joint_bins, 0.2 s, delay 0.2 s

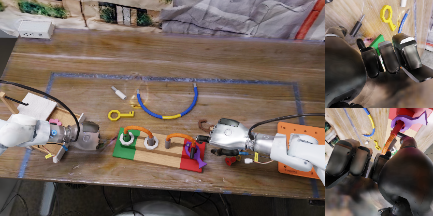R joints -59 -59 1 -108 -44 56 10, 422 -145 166, 15 34 -93, -46 -81 -37, 34, tips -2 -140 244, -2 -186 245, 9 -146 145, 33 -145 138, 48 -147 128. L joints 47 68 20 -103 104 -52 29, 464 264 45, 48 11 -87, 20 -98 -1, 26, tips -36 151 231, -35 185 230, -13 155 133, 7 158 128, 24 168 121. Camera -8 -32 1105, 51 4 -86, 8 -100 0

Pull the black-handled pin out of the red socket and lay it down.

137 129 117 114 110 129 134 91 128 128 128 128 128 128 128 128 128 128 128 128 128 128 128 128 128 128 128 128 128 128 78 128 128 128 128 128 128 128 128 128 128 128 128 128 128 128
